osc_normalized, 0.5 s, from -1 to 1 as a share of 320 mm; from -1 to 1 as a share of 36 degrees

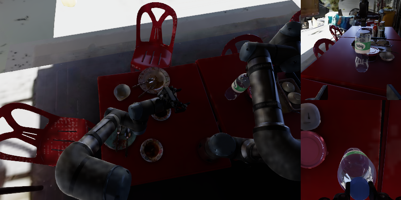R 251 -711 295, 0 0 -100, 21 98 0, 30. L 298 -327 262, 1 -95 -31, -100 -1 0, 88. Camera 12 17 1084, 38 -18 -91, -43 -90 0

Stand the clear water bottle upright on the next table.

[0.002, 0.001, -0.021, 0.000, 0.000, 0.000, 0.99, 0.000, 0.000, -0.001, 0.000, 0.000, 0.000, -1.00]
